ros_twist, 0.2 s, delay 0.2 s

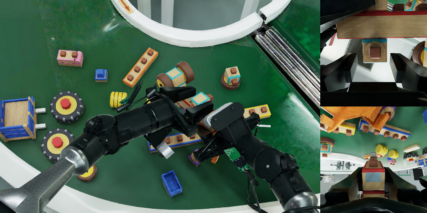R 404 -6 133, 53 57 -63, -72 69 2, 31. L 430 16 202, 62 -74 -24, 64 66 -39, 50. Camera 10 22 1019, 42 9 -90, 20 -98 0

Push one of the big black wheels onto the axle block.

right_twist: {linear: {x: 0.007, y: -0.006, z: -0.007}, angular: {x: -0.04, y: -0.02, z: 0.03}}
right_gripper: {position: 0.000}
left_twist: {linear: {x: -0.037, y: 0.104, z: 0.043}, angular: {x: -0.09, y: 0.05, z: 0.19}}
left_gripper: {position: 0.051}
